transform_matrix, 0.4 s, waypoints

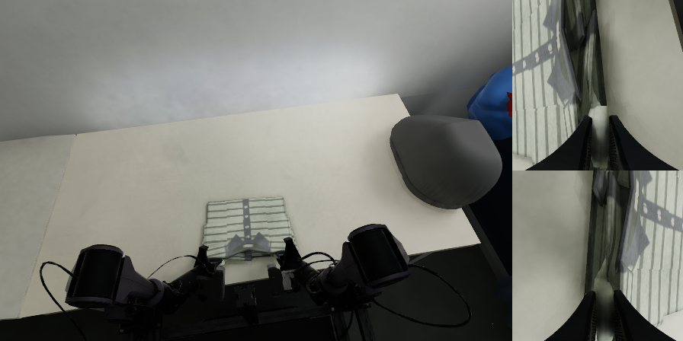R 106 -115 48, 57 36 -74, 77 9 64, 12. L 102 81 41, 50 -51 -70, -76 12 -64, 12. Camera -121 -36 968, 51 -3 -86, -8 -100 -2
right matrix: -0.298 0.766 0.570 0.106 0.927 0.089 0.364 -0.115 0.228 0.637 -0.737 0.048; gripper: 0.012
left matrix: -0.409 -0.761 0.503 0.102 -0.853 0.123 -0.507 0.081 0.324 -0.637 -0.700 0.041; gripper: 0.012

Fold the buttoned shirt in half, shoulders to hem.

right matrix: -0.299 0.735 0.609 0.094 0.921 0.055 0.386 -0.109 0.250 0.676 -0.693 0.049; gripper: 0.000
left matrix: -0.403 -0.733 0.547 0.096 -0.843 0.065 -0.534 0.075 0.356 -0.677 -0.645 0.046; gripper: 0.000
